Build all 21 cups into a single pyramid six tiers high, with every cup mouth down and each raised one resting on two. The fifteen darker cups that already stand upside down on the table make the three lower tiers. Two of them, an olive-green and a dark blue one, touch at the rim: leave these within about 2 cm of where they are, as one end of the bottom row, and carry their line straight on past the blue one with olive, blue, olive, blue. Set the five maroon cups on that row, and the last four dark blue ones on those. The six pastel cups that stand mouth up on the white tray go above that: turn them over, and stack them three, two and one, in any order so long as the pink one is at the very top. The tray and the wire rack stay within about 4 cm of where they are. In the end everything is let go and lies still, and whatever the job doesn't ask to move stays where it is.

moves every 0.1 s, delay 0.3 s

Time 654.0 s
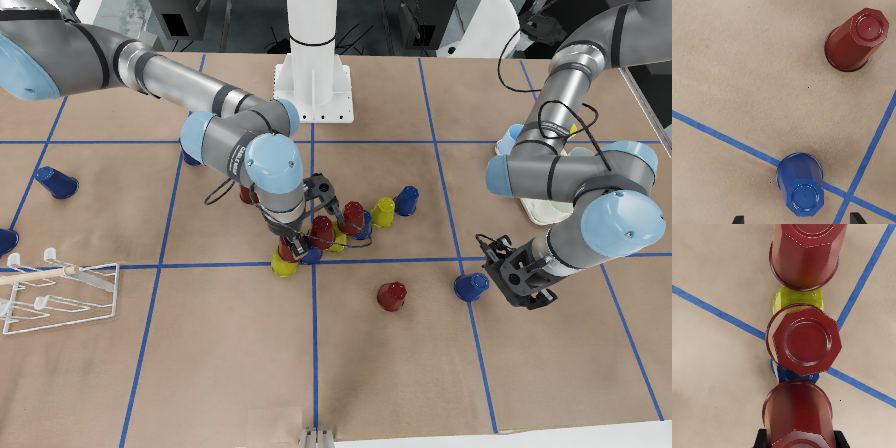C566 R482669314500600500547500412055 L595663291501600500452500588078

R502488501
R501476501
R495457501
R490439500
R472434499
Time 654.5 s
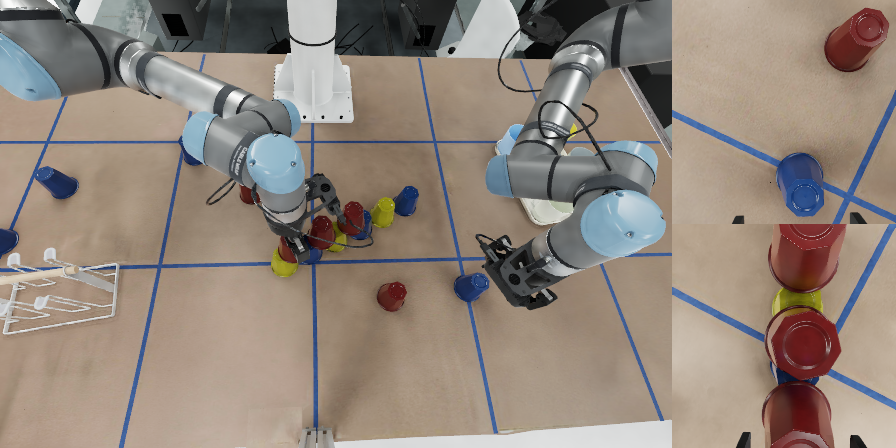C566 R483669315500600500547500412078 L595663291501600500452500588078

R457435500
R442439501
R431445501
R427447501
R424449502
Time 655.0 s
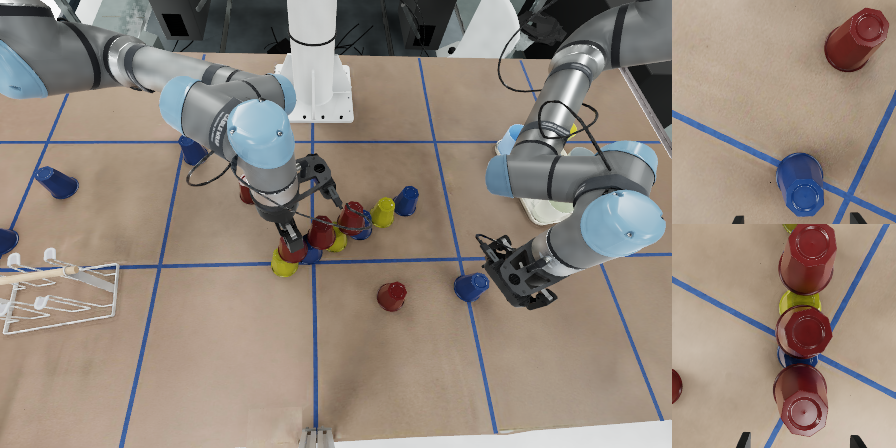C566 R479653315500600500548500412078 L595663291501600500452500588078

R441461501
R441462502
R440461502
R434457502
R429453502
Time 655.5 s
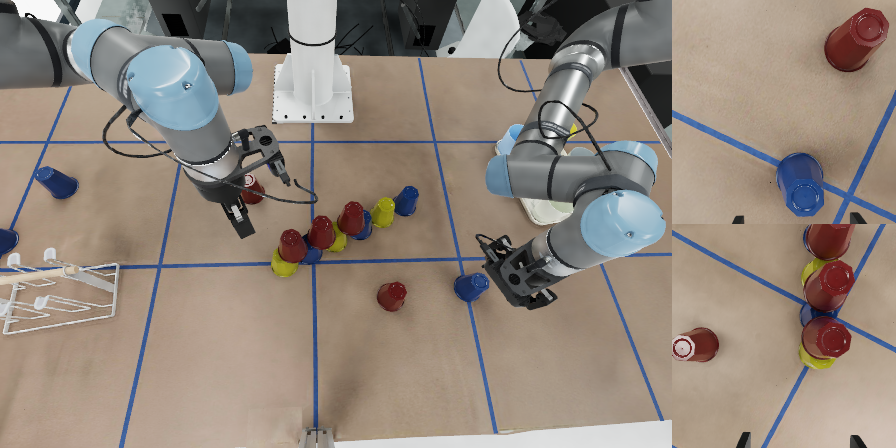C566 R459637316500600500548500412078 L595663291501600500452500588078

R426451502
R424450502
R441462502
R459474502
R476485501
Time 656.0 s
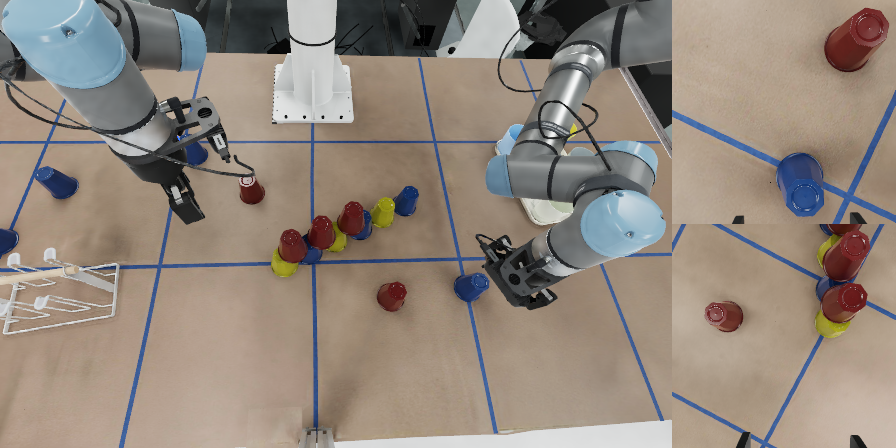C566 R440625317500600500548500412078 L595663291501600500452500588078

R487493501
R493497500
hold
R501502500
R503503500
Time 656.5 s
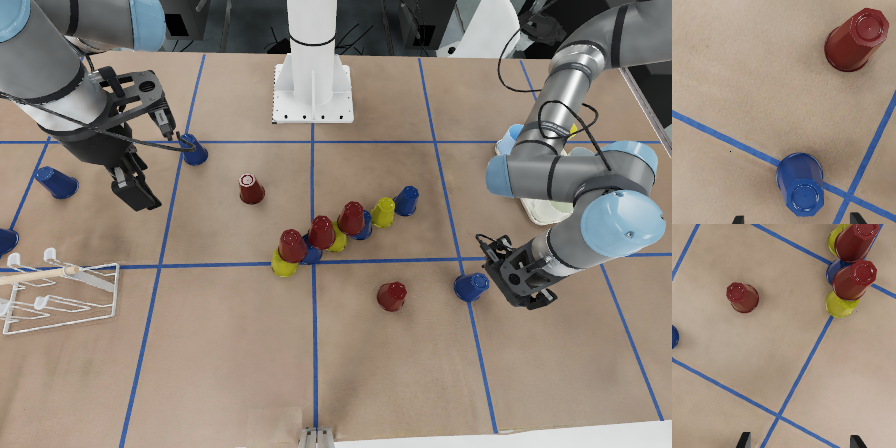C566 R428616317500600500547500412078 L595663291501600500452500588078

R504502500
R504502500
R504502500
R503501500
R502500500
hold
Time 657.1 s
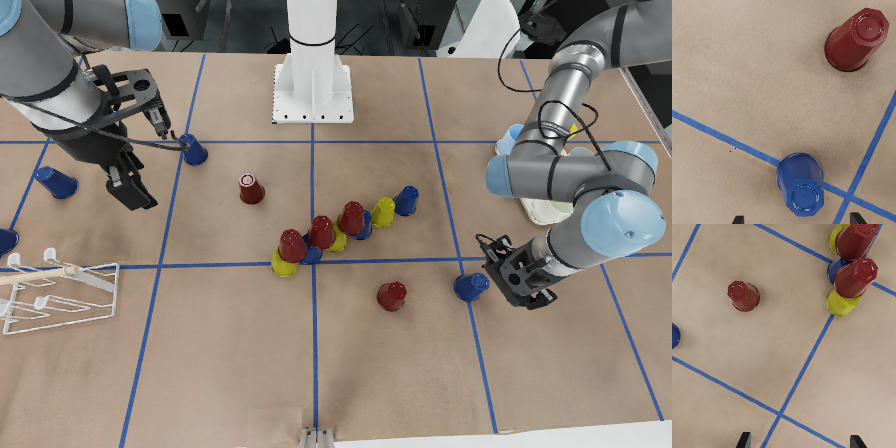C566 R427616317500600500547500412078 L595663291501600500452500588078

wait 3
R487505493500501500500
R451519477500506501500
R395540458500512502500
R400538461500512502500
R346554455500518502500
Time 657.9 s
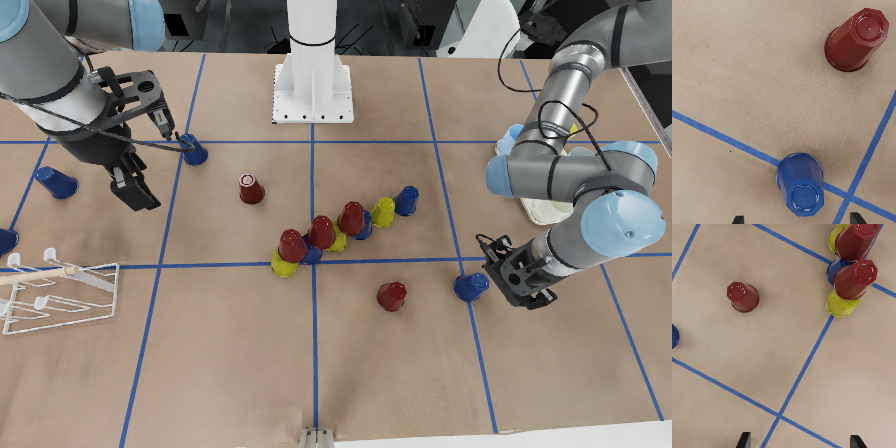C566 R427617317500600500547500412078 L595663291501600500452500588078

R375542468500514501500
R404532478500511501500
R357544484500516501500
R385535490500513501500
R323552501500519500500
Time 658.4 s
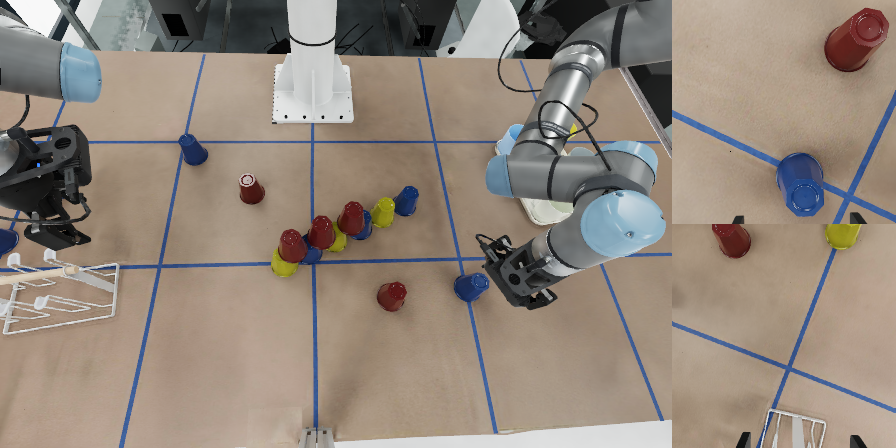C566 R394629306498600500535501406078 L595663291501600500452500588078

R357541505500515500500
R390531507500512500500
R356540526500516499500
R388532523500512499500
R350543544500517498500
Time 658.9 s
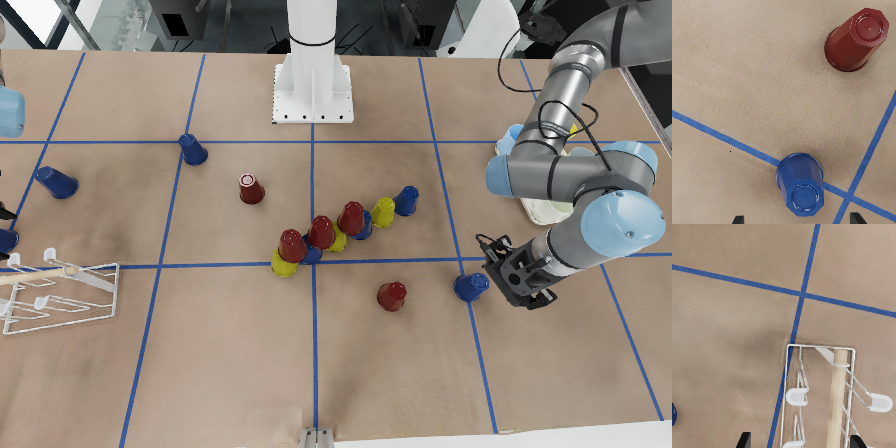C566 R354641303497600500521501402078 L595663291501600500452500588078

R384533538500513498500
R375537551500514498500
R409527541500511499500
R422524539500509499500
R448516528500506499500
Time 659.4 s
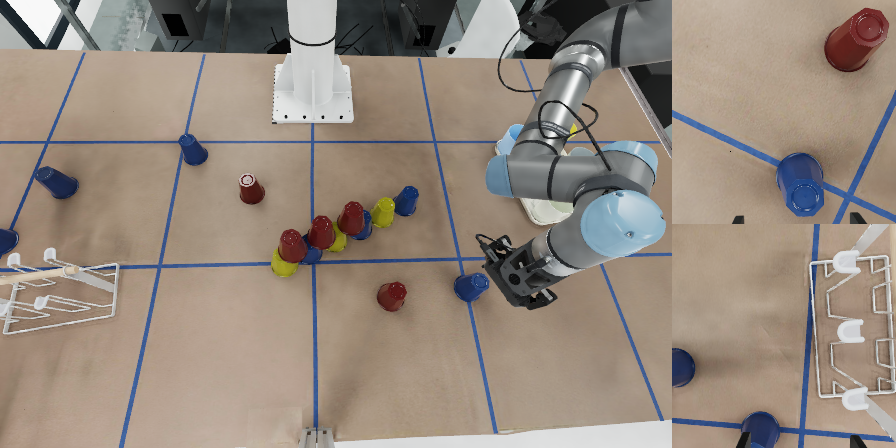C566 R317652312499600501507501400078 L595663291501600500452500588078

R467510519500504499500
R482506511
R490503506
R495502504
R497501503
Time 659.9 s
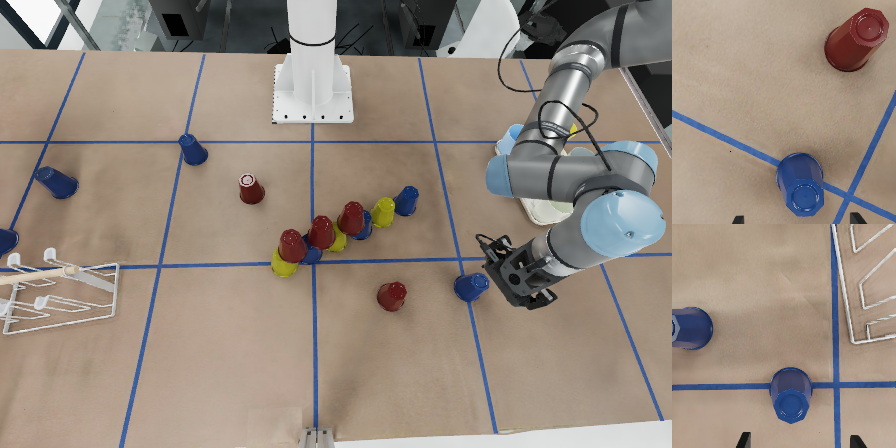C566 R296658322500600500498500400078 L595663291501600500452500588078

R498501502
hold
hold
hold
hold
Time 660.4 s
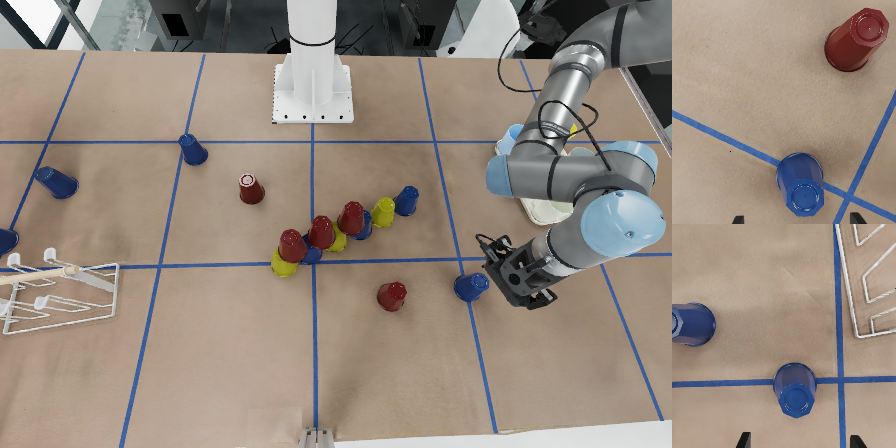C566 R294659323500600500497500400078 L595663291501600500452500588078

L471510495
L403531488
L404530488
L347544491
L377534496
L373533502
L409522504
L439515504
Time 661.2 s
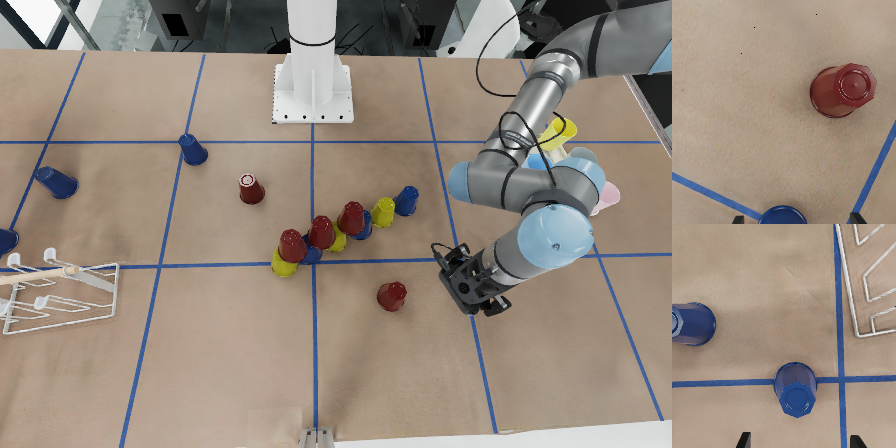C566 R294659324500600500497500400078 L572670288501600500452500588078

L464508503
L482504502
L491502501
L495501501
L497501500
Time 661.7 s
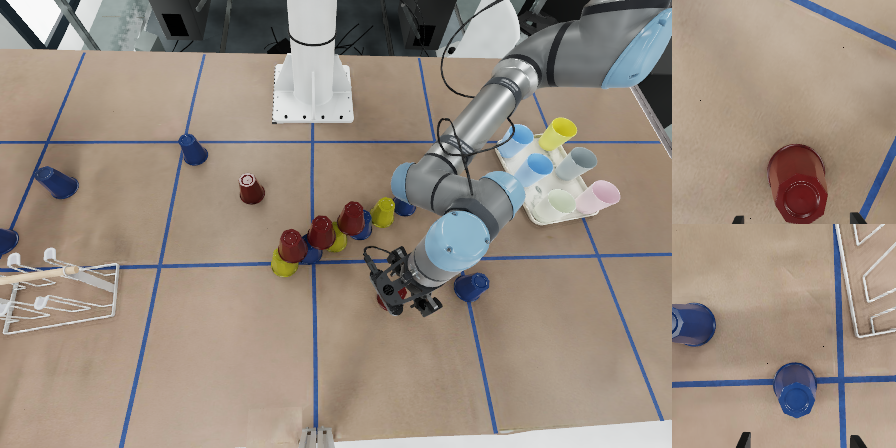C566 R294659323500600500497500400078 L547676289501600500452500588078

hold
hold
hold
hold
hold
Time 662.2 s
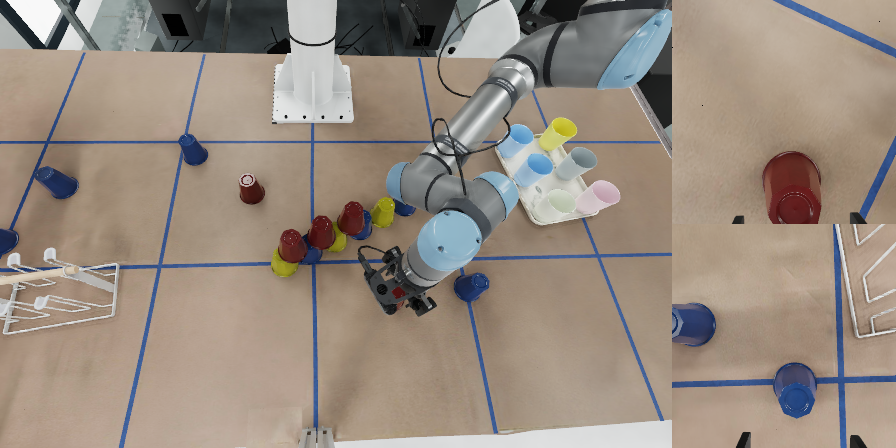C566 R294659323500600500497501400078 L545677290501600500452500588078

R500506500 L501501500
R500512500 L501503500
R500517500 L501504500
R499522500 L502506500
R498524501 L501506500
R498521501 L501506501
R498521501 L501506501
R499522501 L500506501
